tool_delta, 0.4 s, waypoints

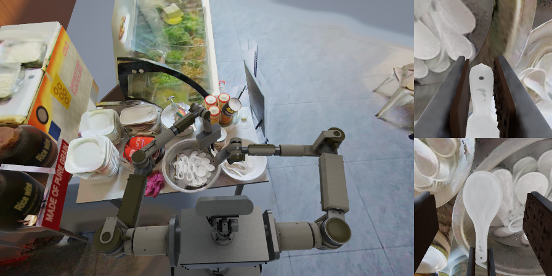R 67 1169 580, -15 97 19, -78 0 -62, 55. L 3 1205 661, 8 99 -11, 80 0 60, 14. Camera 1385, -1 85 52, 100 2 0

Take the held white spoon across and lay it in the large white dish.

R489500552501500503499 L500500499500500500486
